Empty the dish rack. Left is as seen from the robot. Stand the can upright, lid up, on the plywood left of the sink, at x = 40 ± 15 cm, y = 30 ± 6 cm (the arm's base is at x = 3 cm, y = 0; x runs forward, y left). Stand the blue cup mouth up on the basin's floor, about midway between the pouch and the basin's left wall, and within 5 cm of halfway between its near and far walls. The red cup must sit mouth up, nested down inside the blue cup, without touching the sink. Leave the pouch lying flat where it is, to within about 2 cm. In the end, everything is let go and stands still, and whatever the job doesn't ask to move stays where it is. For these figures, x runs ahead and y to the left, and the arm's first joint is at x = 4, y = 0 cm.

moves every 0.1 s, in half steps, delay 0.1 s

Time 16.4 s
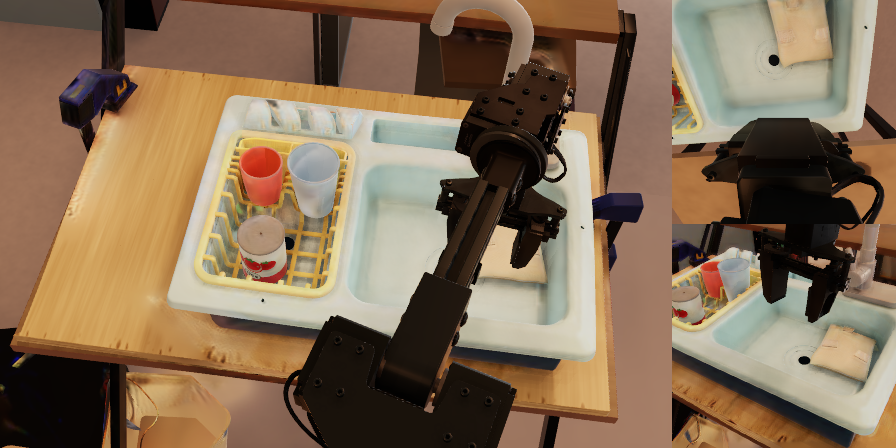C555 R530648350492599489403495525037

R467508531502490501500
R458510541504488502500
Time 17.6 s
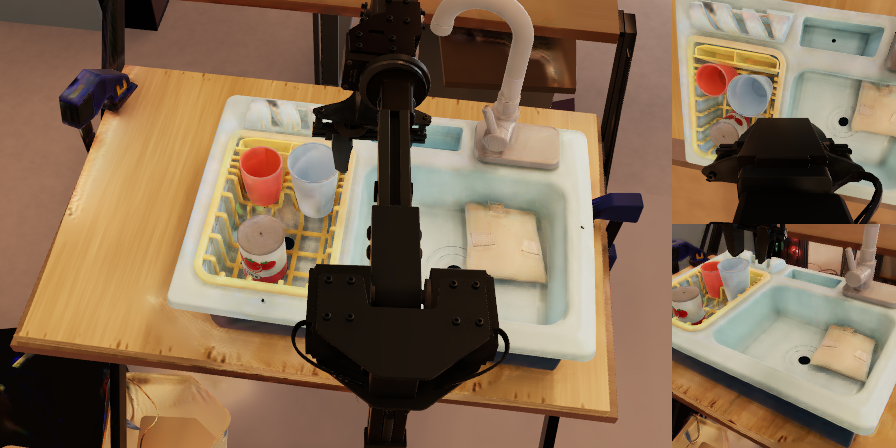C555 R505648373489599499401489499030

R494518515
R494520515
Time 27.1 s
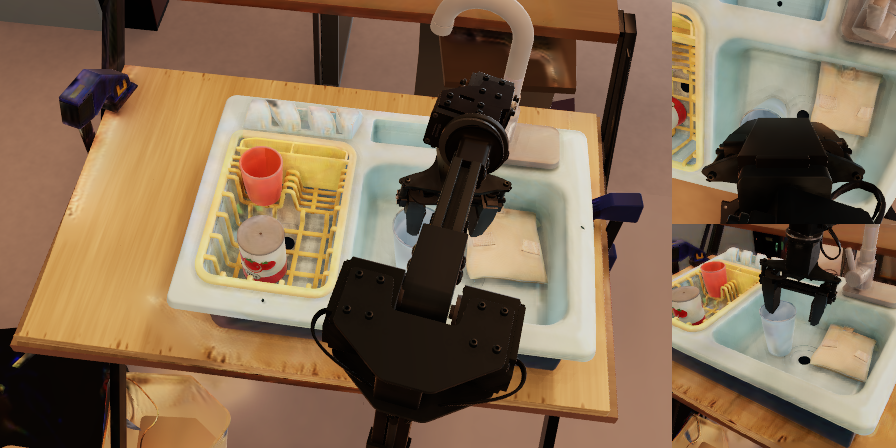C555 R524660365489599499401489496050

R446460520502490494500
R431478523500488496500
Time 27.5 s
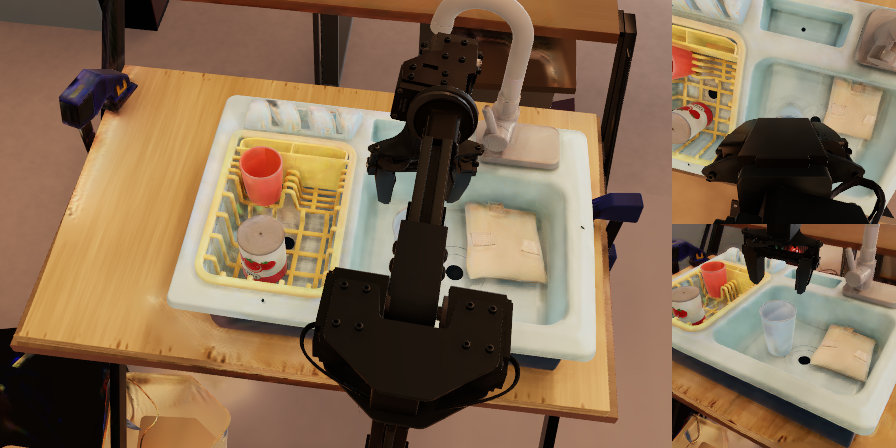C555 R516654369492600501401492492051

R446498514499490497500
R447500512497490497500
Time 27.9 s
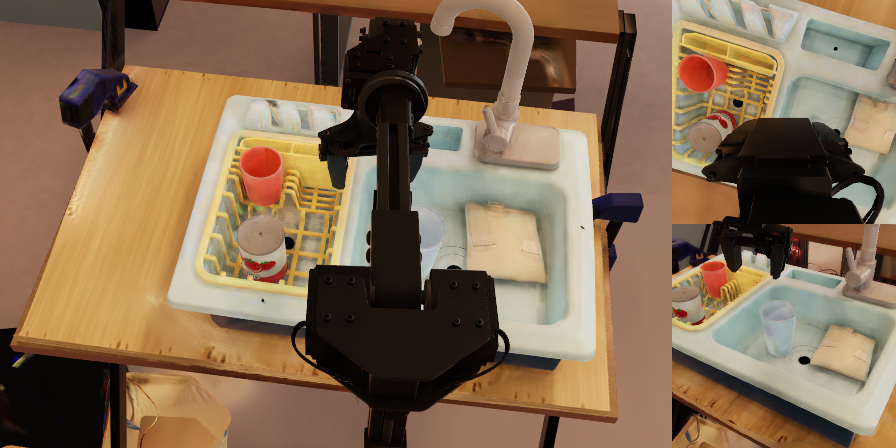C555 R505653373494600502401494486051

R446502514500490496500
R448502510497490497500
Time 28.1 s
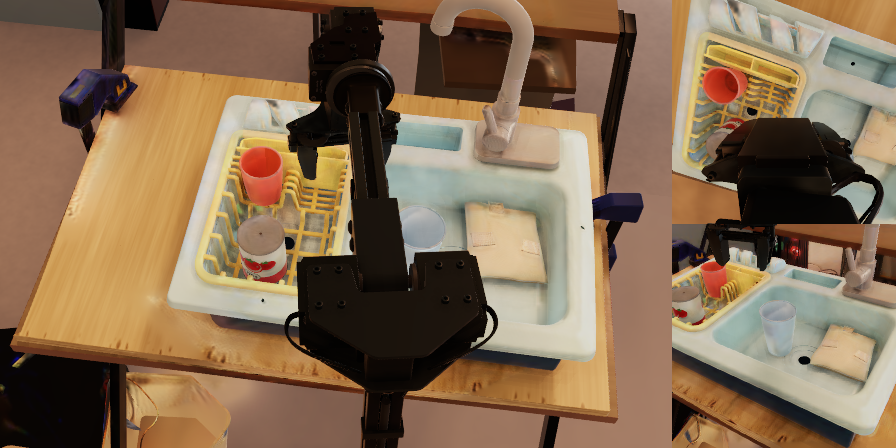C555 R499653376495600502402495482051

R443502515498492495500
R440504518500490496500
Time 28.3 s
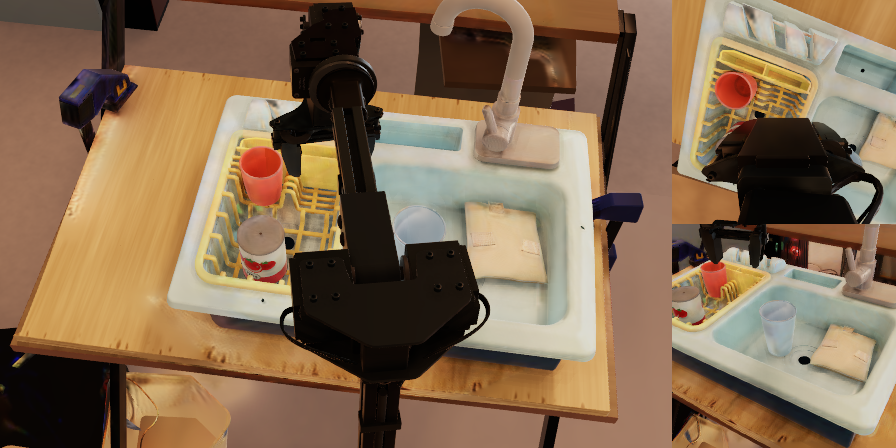C555 R495653378496600502402496481051

R447506512497490497500
R465502505499494497500
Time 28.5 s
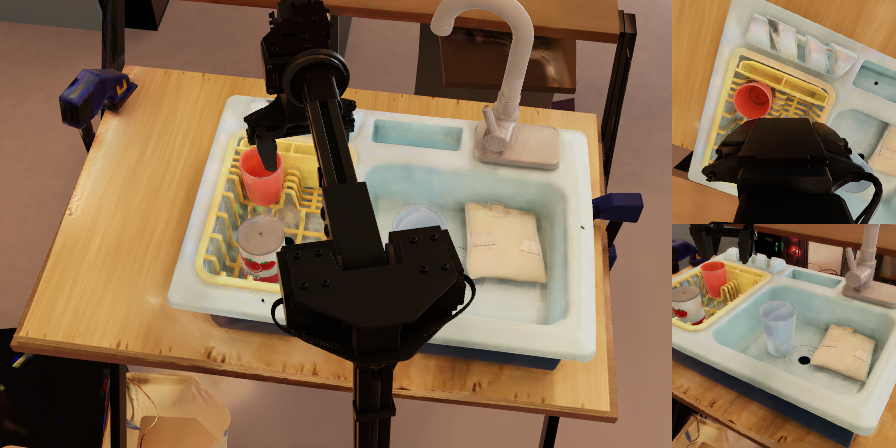C555 R490653379497600502403497477051

R475506502
R476506505
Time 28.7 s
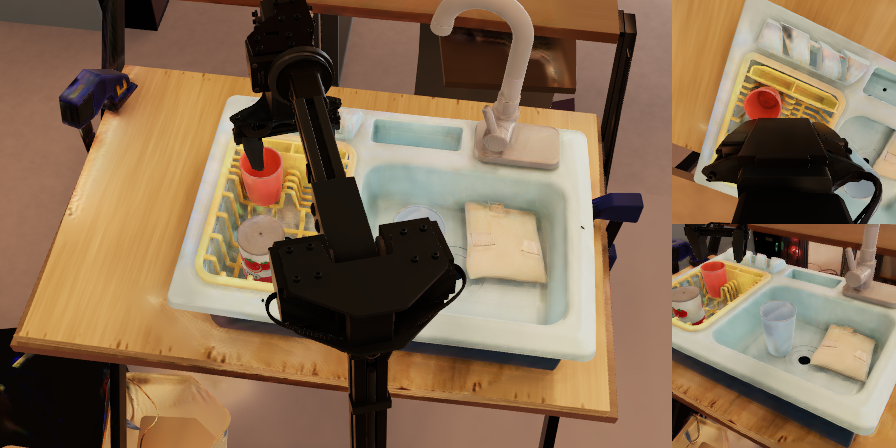C555 R487654380497600501403497476051

R474508504499496497500
R477506503
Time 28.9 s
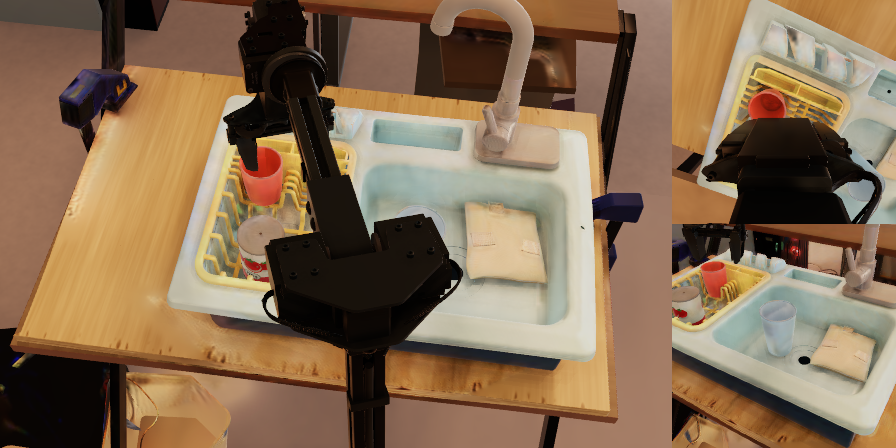C555 R486655381497600501403497476051

R479504504
R481502505
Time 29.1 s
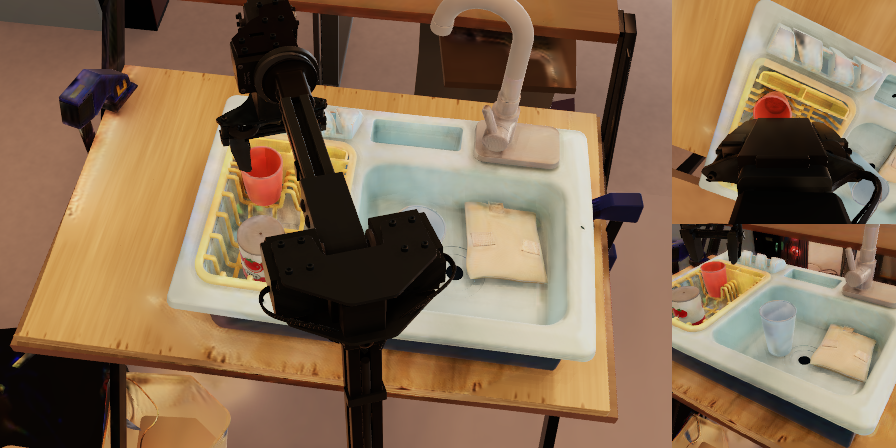C555 R484655381497600501403498475051

R480504502
R480504502
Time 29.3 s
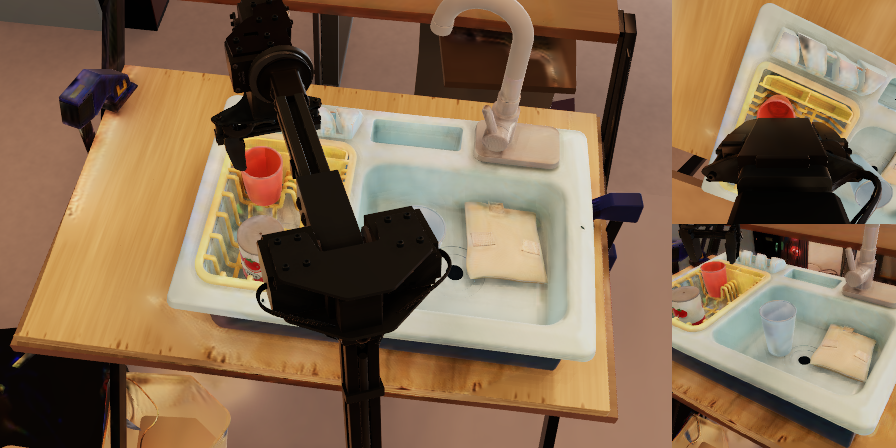C555 R483656382497600501403498475051

R487502501
R492500499
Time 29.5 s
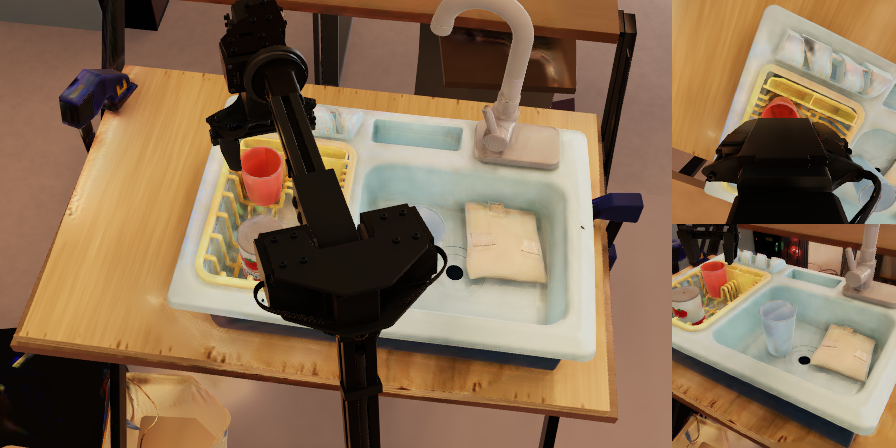C555 R482656382497600500403498475051

R492496499
R494496498
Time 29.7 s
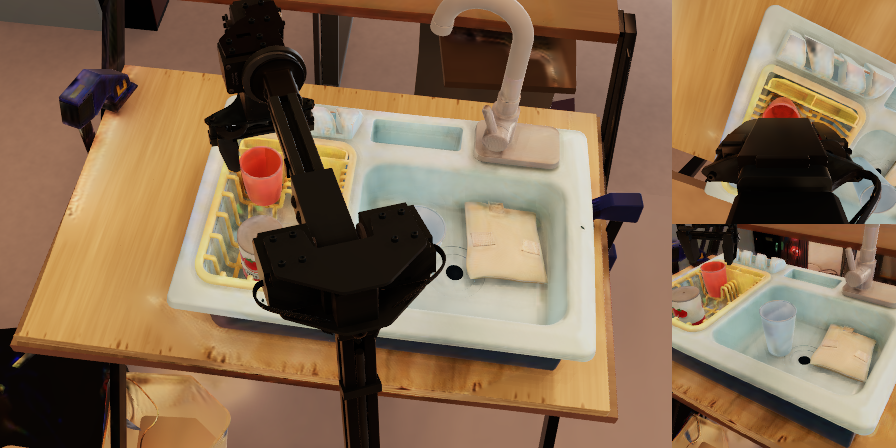C555 R481657382497600500403498475051

R494498498
R493498497
R494498498
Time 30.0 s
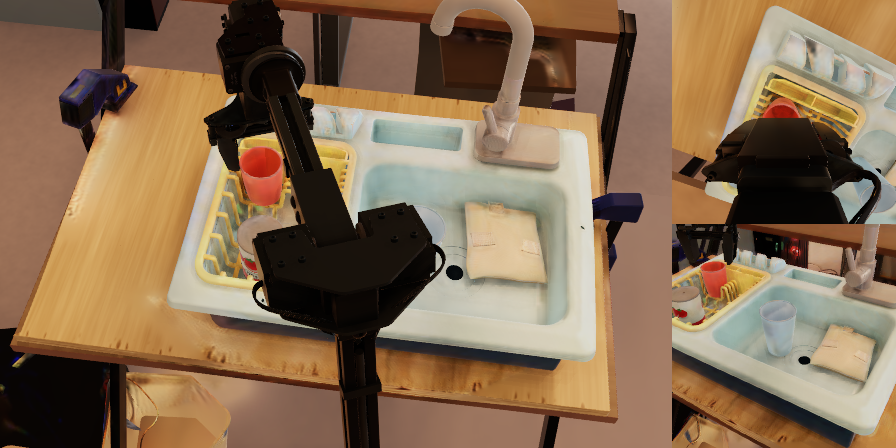C555 R481656382498600500403498475051

hold
hold
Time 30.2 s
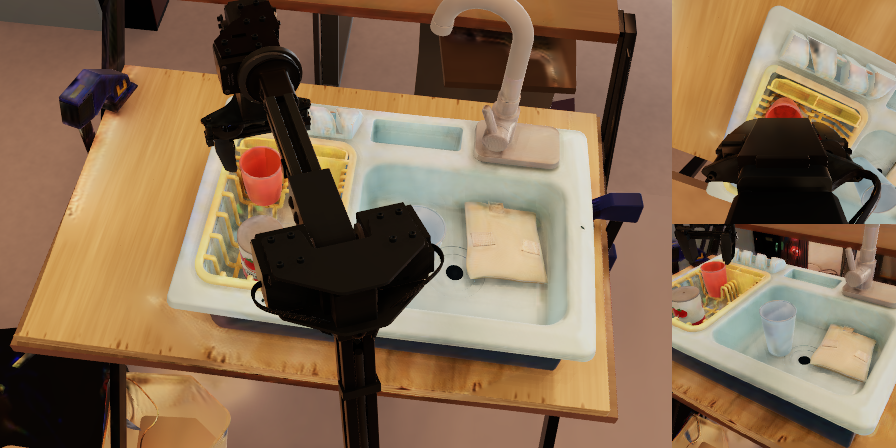C555 R481656382498600500403498474051

hold
R500508500
R500518500
R501514498
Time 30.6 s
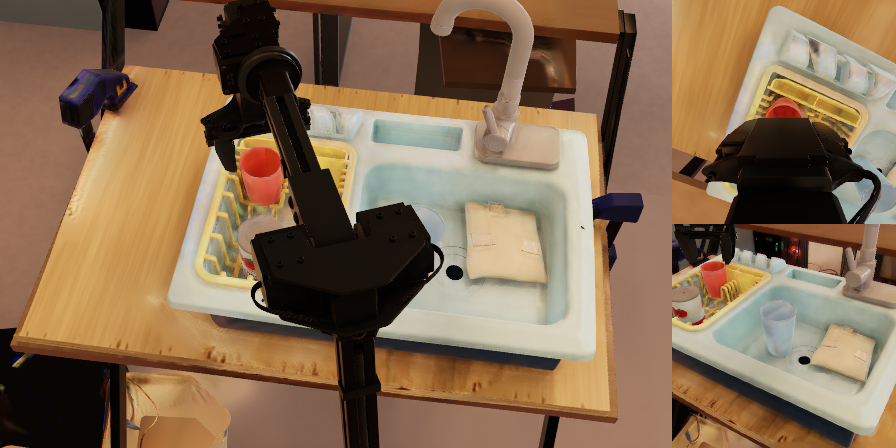C555 R481657382498600501403498474051

R500514500
R501518498
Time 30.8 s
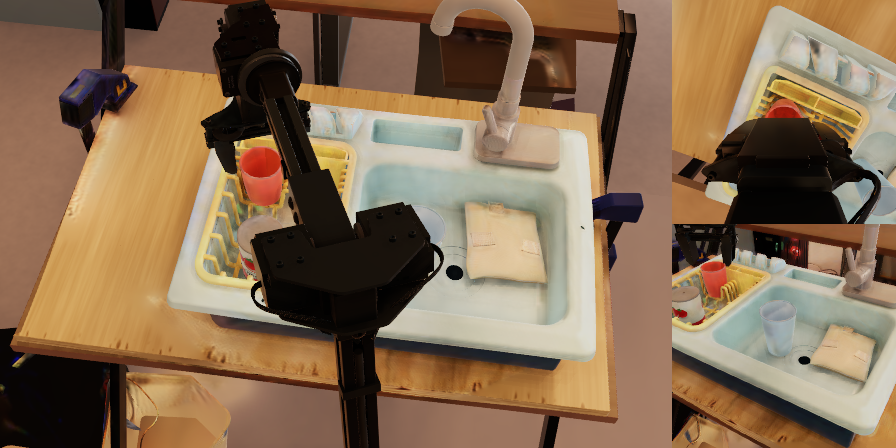C555 R481657382498600501403498474051

R501520498
R501520498
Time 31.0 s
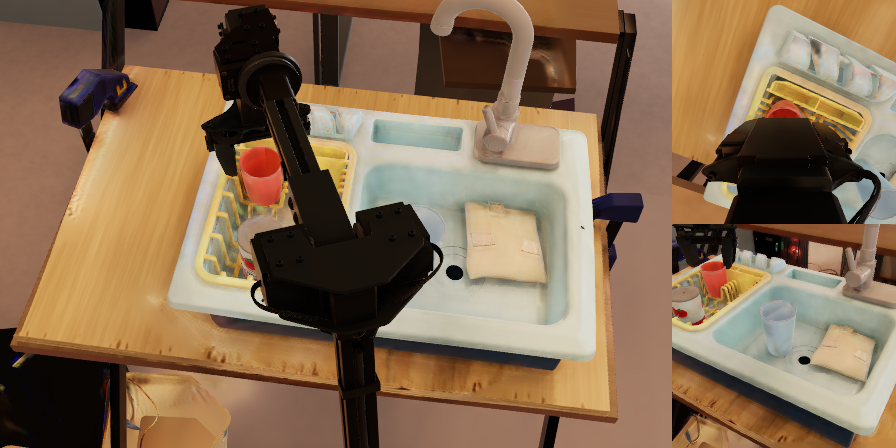C555 R480659382498600501403498474051

R500518500
R502518501
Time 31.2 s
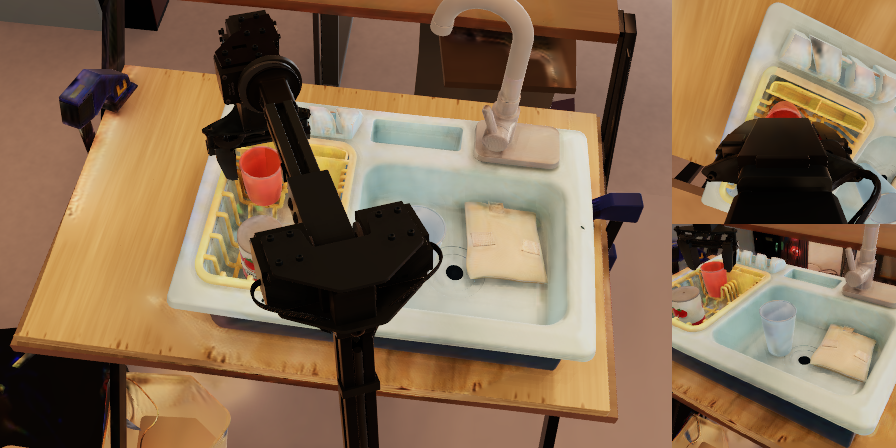C555 R480660382498600501403498474051

R501514498498500499460
R501508498498500499460
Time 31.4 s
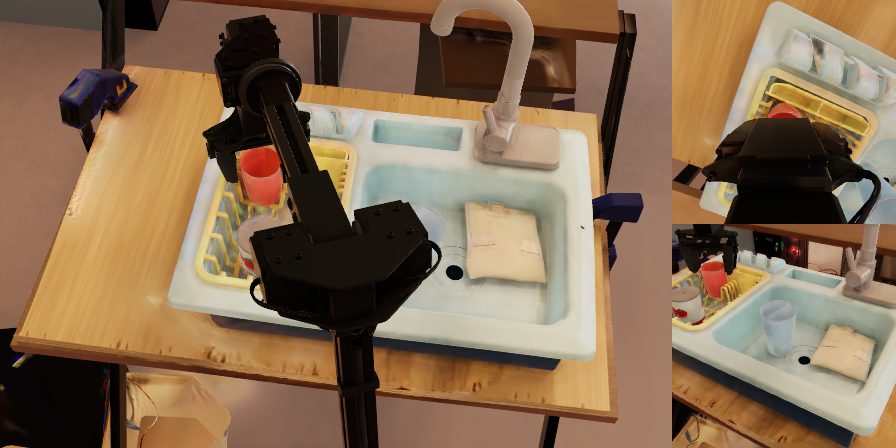C555 R480662382498600501403498474047

R500504500500498500460
R503504499500500500460
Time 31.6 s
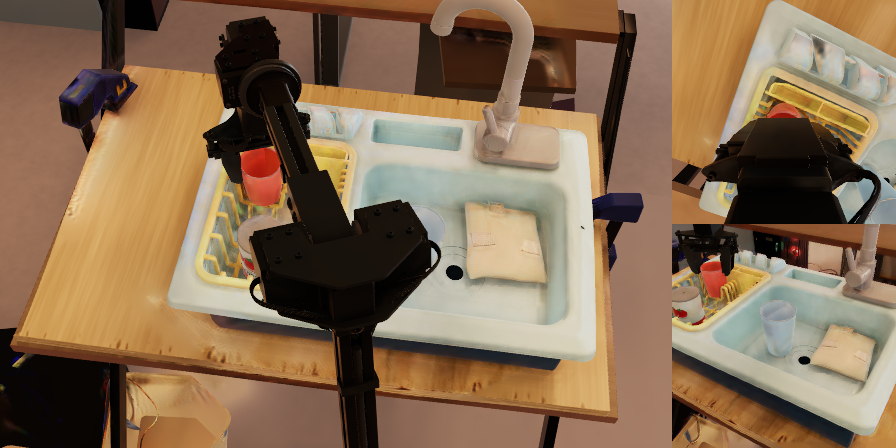C555 R480662382498600501403498474042

R503506499498500499460
R501504498
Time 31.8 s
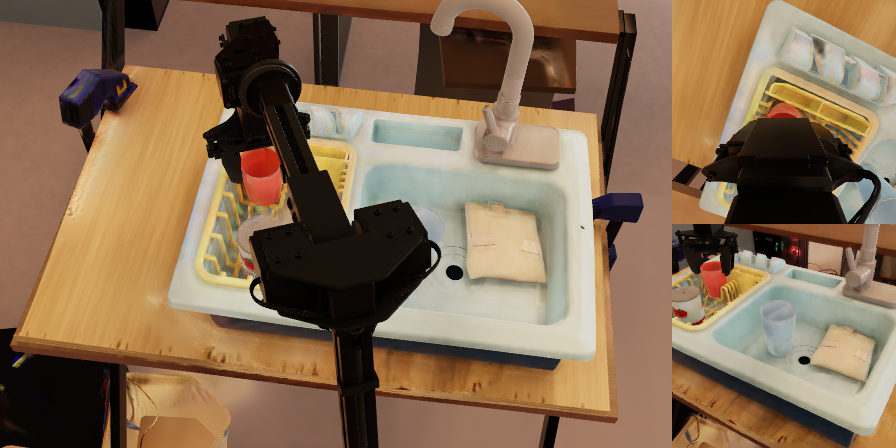C555 R480662382498600501403498474042

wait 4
R500478500
R502454501
R500430500
R499412502
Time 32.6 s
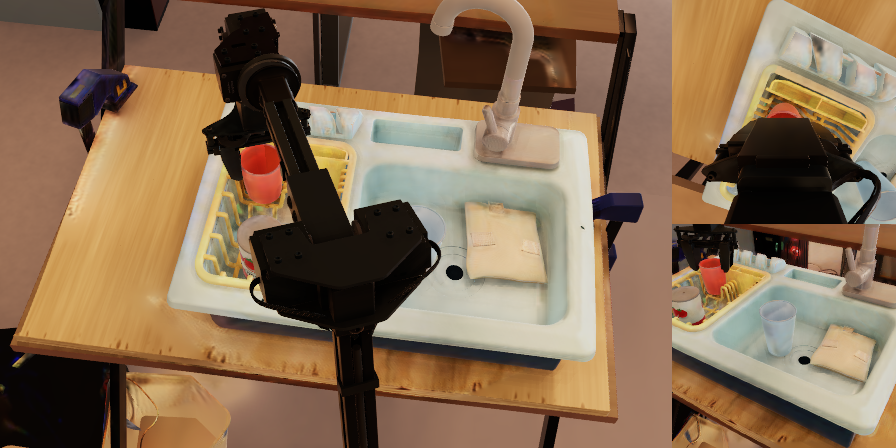C555 R481659382499600499403498474042

R521418492
R543428482504502500490
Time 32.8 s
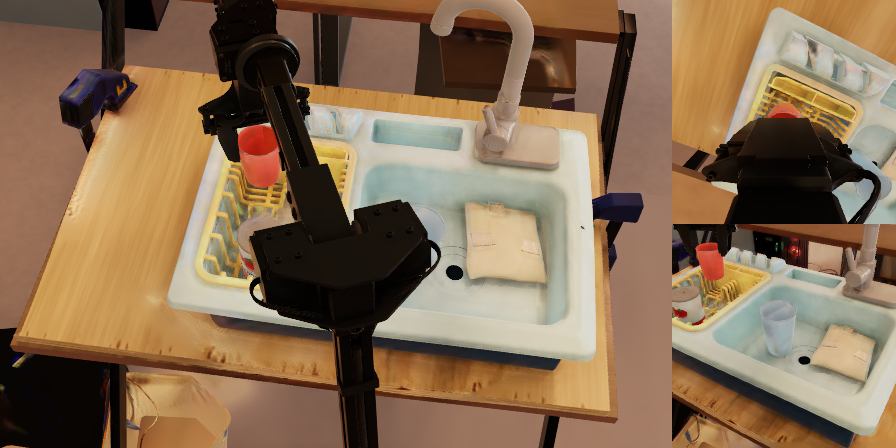C555 R481652382499600498403498474042

R561450474504504500490
R571472472506506502490
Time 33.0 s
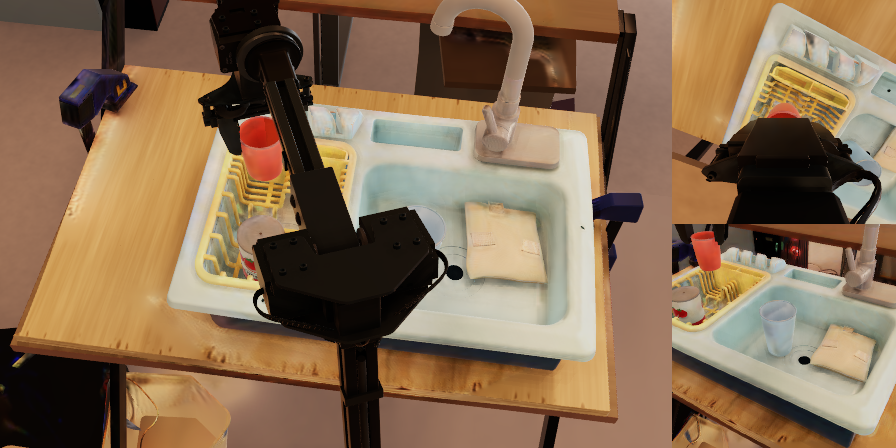C555 R483646379499600498404499472042

R575484472504508502490
R575486472504508500490
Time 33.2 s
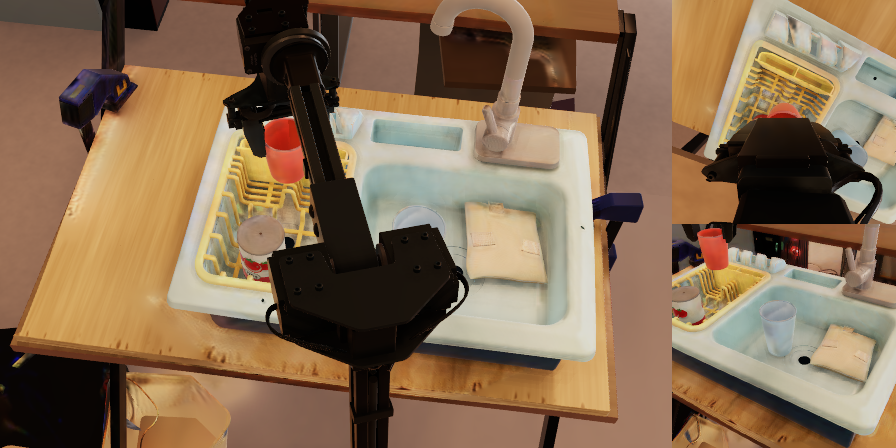C555 R489645376499600498404499473042

R574484471504508500490
R572484470504506502490
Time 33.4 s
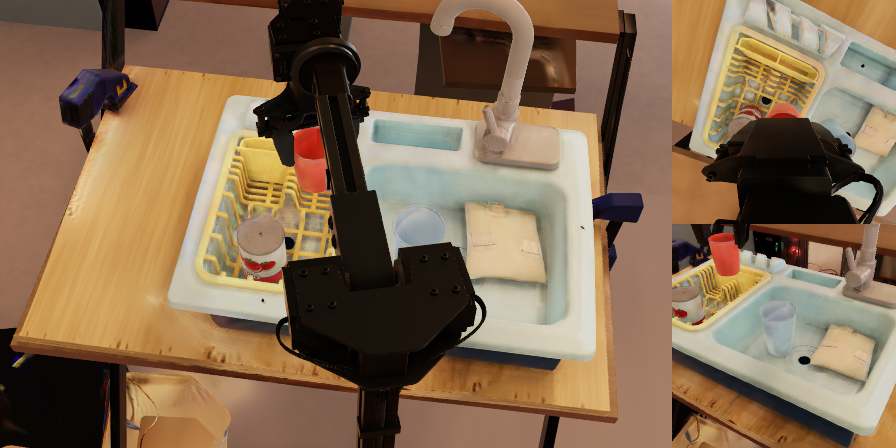C555 R496645373499600497403499475042

R570492474504506502490
R565494476504508500490
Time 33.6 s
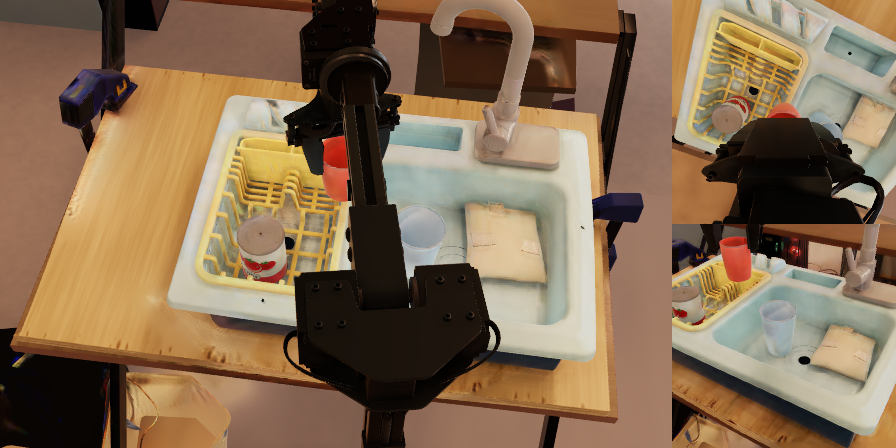C555 R502645371499600497403499475042

R555494478504508500490
R545494482504506502490
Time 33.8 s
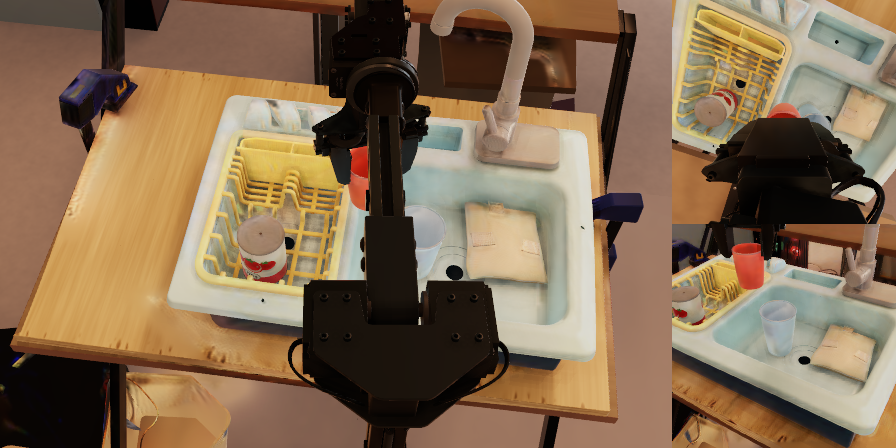C555 R508646369499600497403499477042

R532492488
R524496491
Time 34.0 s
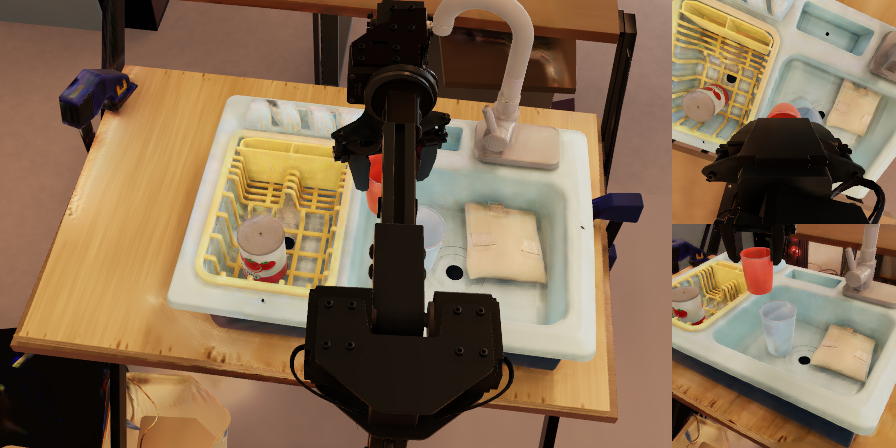C555 R511646367499600497402499478042

R521498492
R521500492
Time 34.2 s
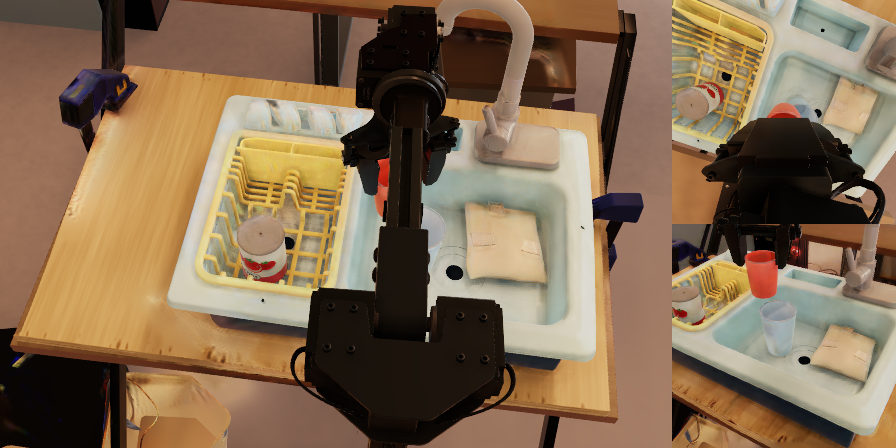C555 R513647366499600498402499478042

R518498493
R518496493
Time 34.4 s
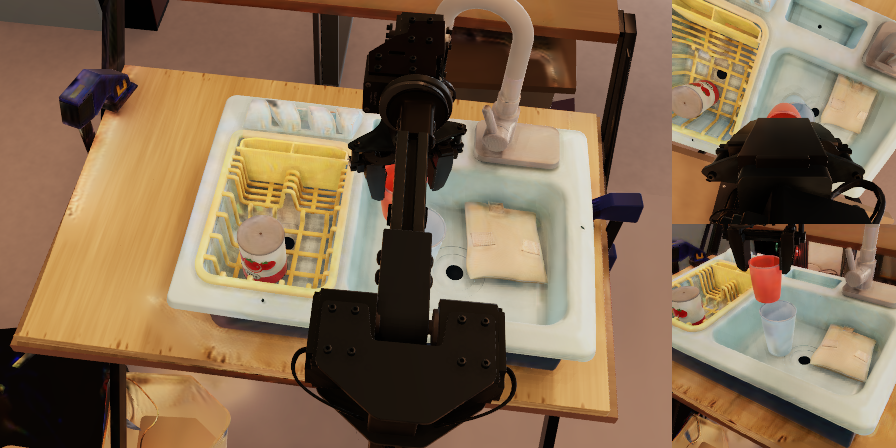C555 R515648366499600498402499479042

R517498492
R518498493
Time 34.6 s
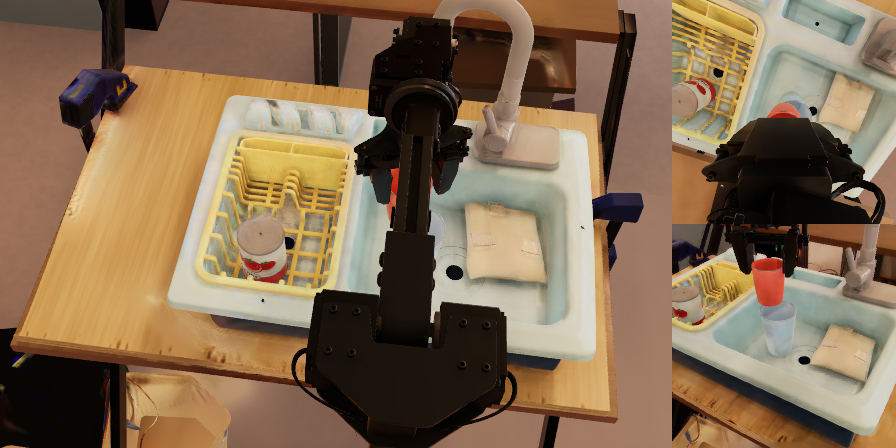C555 R516649365500600498402499479042

R513496495
R510492498
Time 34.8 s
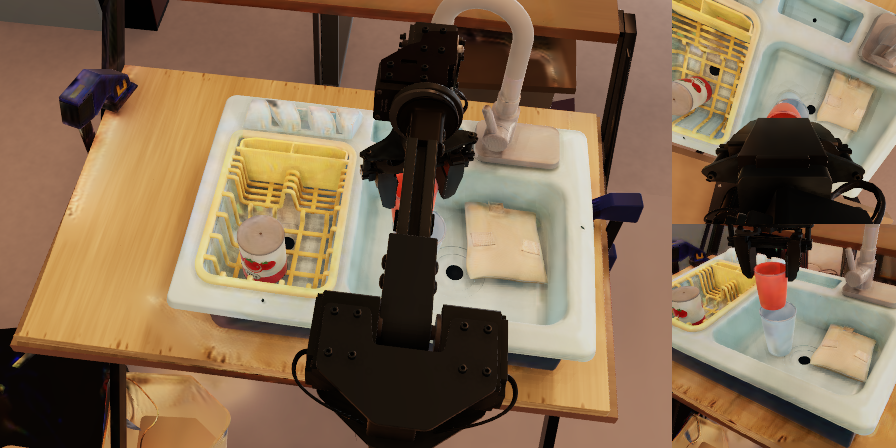C555 R517649365500600498402499479042

R507490499
R504490500
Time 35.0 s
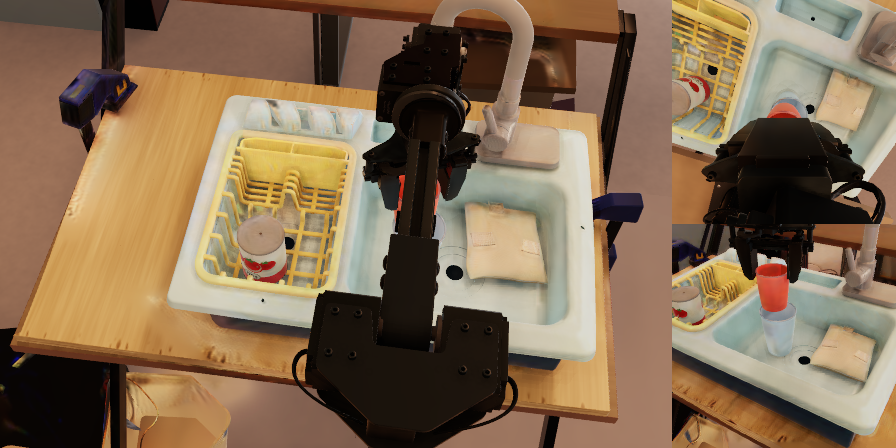C555 R517649365500600498402499479042

R504490500
R504490500
R503492499
R503494499
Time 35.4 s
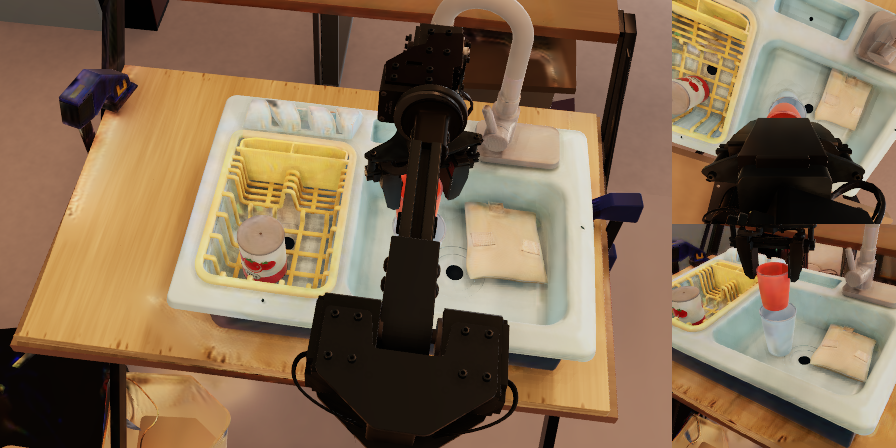C555 R518649364500600498402499479042

hold
hold
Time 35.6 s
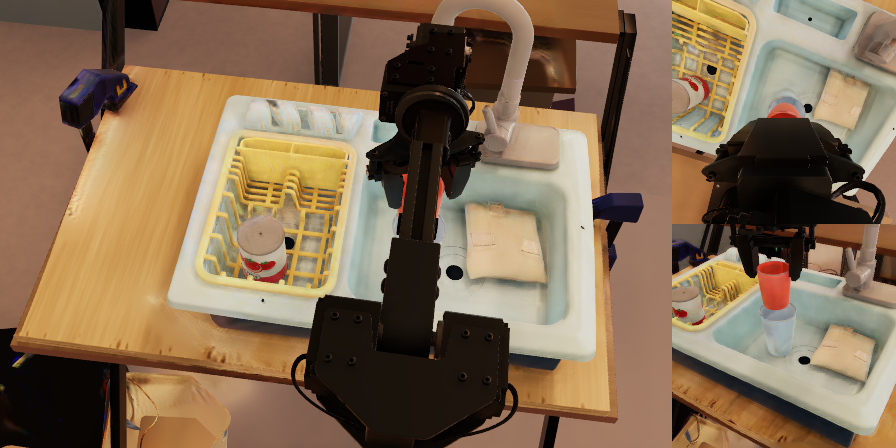C555 R518648364500600499402500479042

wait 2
R503518499
R504536500
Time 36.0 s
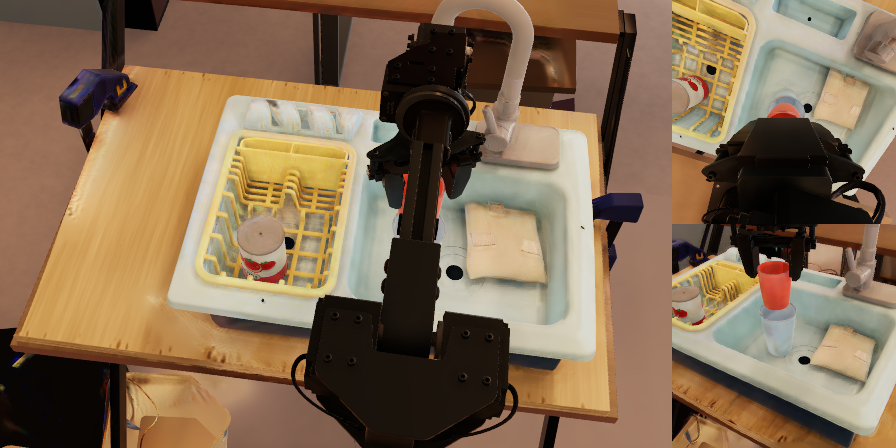C555 R518649364500600499402500479042

R501542498
R501538498
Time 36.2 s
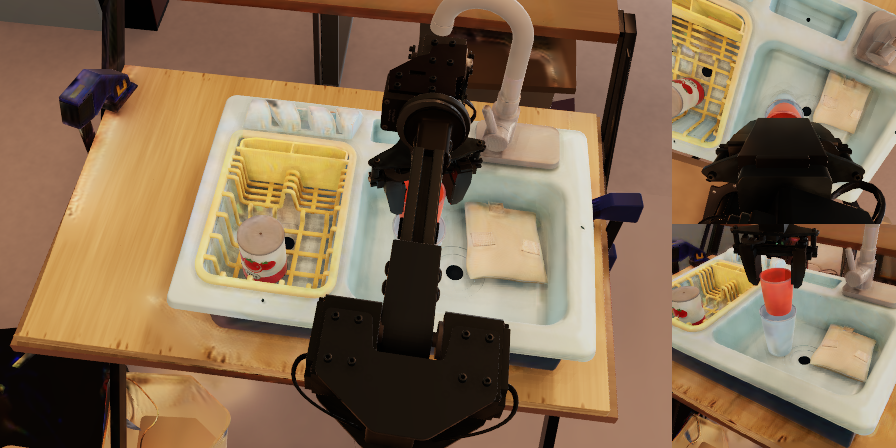C555 R519652365500600501402500479042

R499532497
R498522499
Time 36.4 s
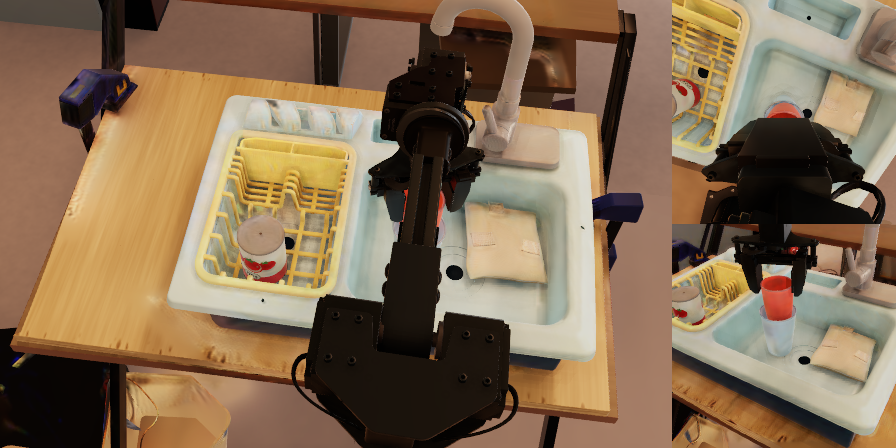C555 R519654365500600502402500479042

R500522500
R500522500
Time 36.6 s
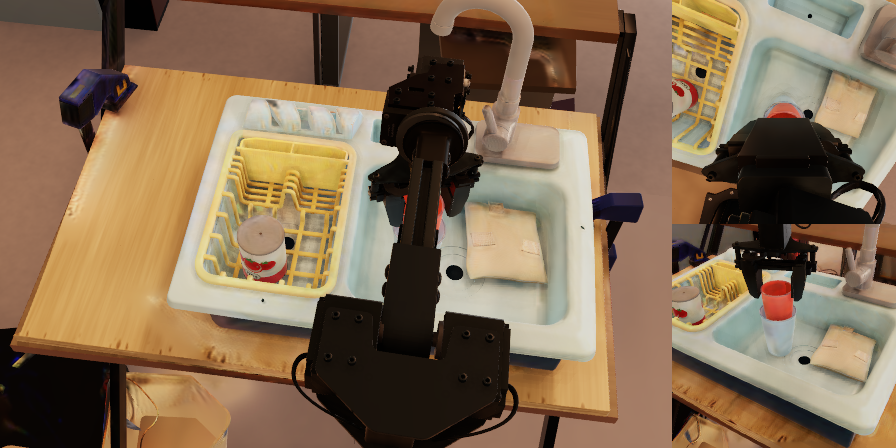C555 R519656364500600502402501479042

R498522499
R500520500
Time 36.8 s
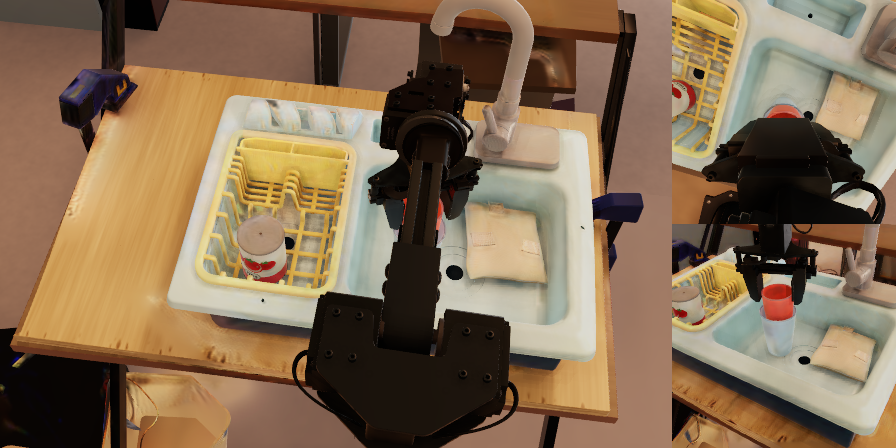C555 R519657365500600502402501479042

R501522498
R498522499
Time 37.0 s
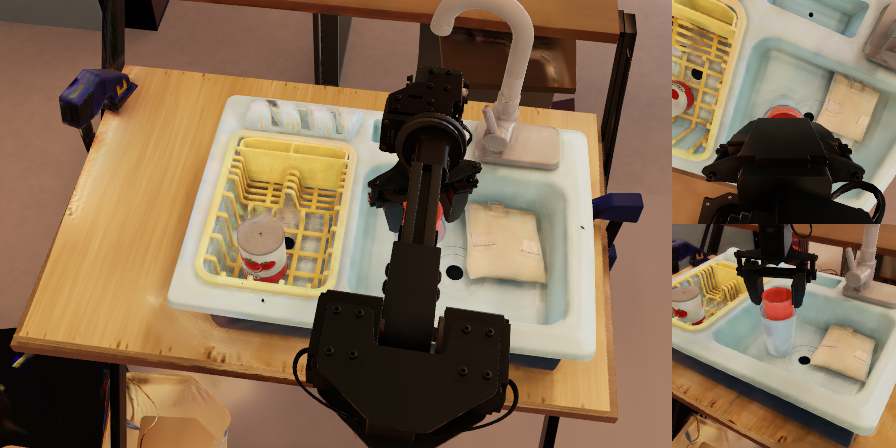C555 R519659365500600502402501479042

R498514499
R500510500
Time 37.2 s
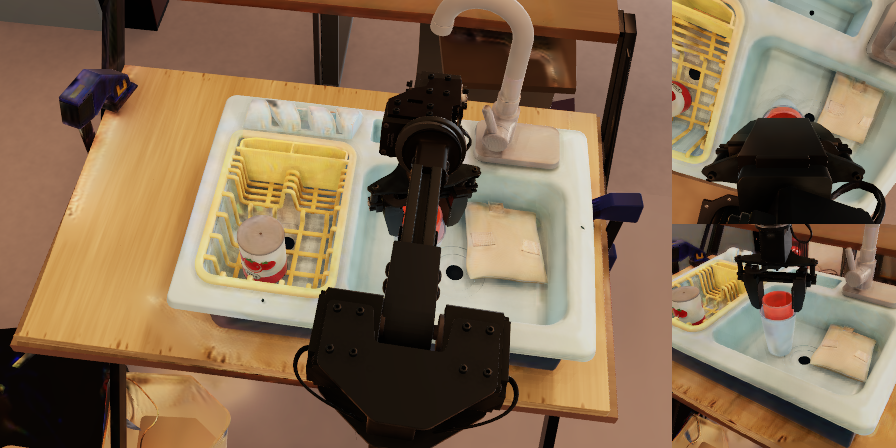C555 R519660365500600502402501479042

R500508500
R500508500
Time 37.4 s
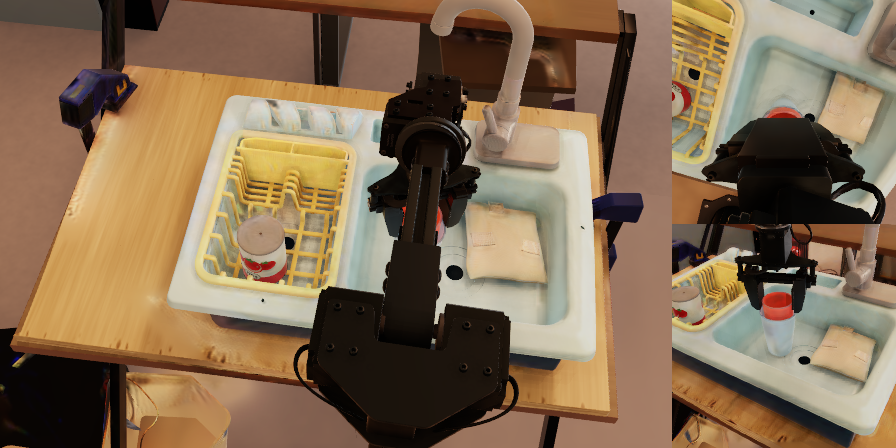C555 R519660365500600502402500479042

R498508499
R500508500
R501506498
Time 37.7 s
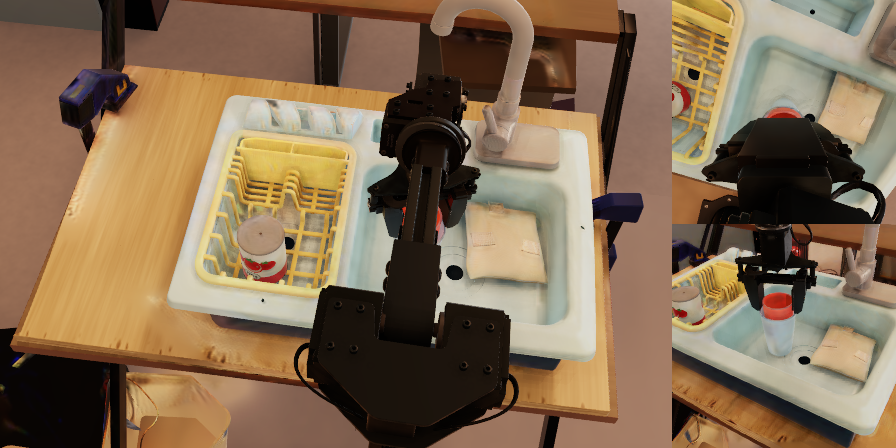C555 R519660365500600501402500479042

hold
hold
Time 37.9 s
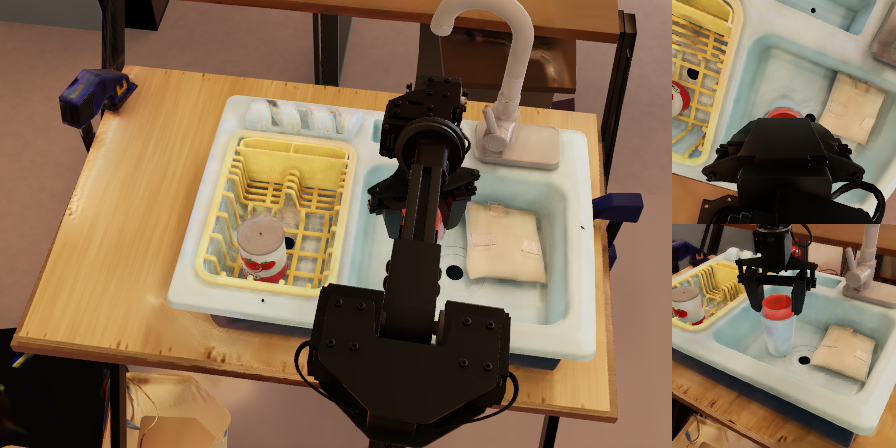C555 R519661365500600501402500479042

R500500500500500500514
R500500500500500500511
R500500500500500500509
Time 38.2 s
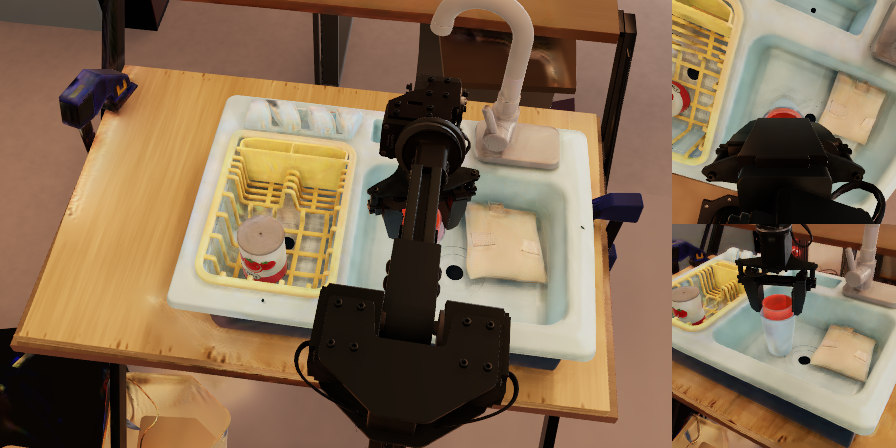C555 R519661365500600501402500479046

hold
hold
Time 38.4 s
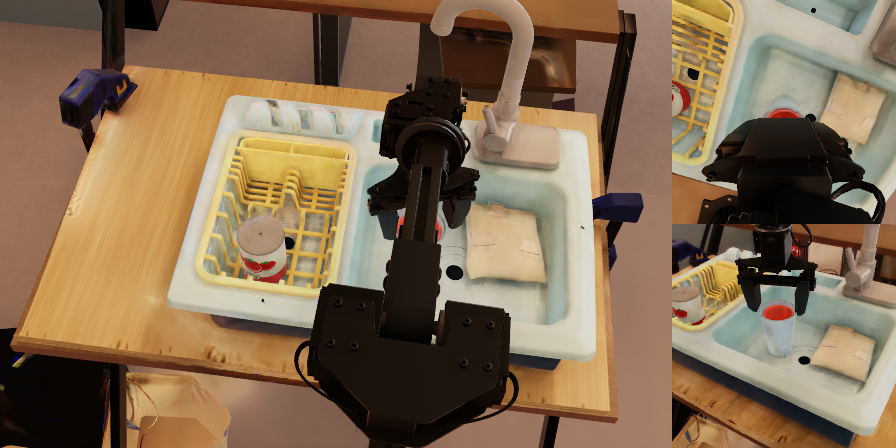C555 R519661365500600501402500479051

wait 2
R487474499
R475446498500498500500
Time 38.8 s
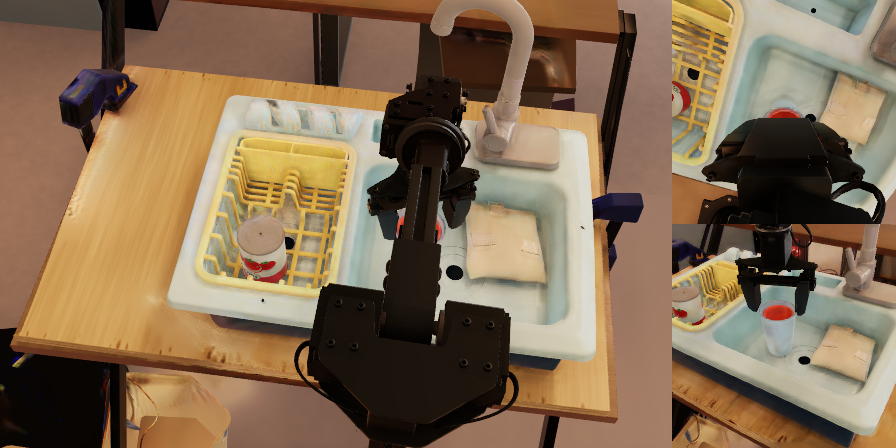C555 R519661364500600500402500479051

R450456496501494498500
R434474497504494500500
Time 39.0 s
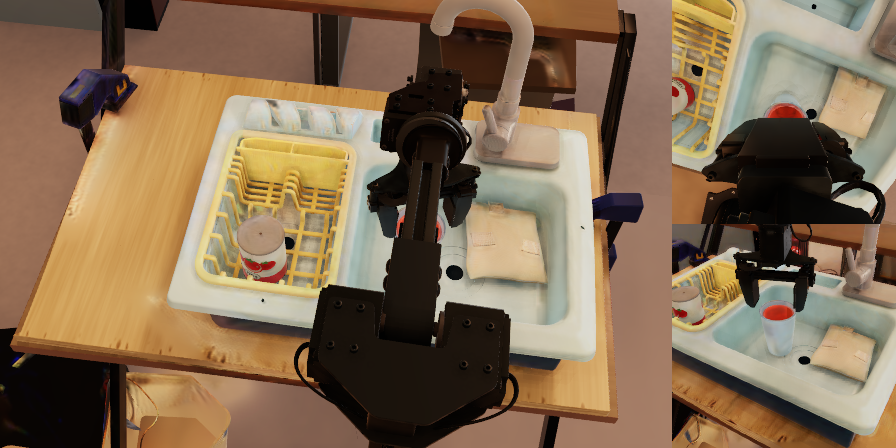C555 R518658364499600499402499481051

R425484496503488499500
R424490493500490500500
